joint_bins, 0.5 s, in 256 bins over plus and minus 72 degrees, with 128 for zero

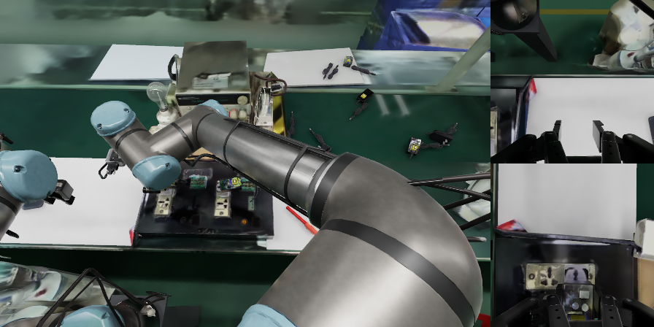R joints 135 -62 85 -116 -92 136, 387 263 129, 6 1 -100, 100 -1 6, 42. L joints 100 -113 125 -103 -90 10, 290 488 207, 0 1 -100, 1 100 1, 46. Camera 73 -3 755, 53 1 -85, 2 -100 0

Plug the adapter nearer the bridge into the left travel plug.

127 129 125 134 131 125 4 128 128 128 128 128 128 130
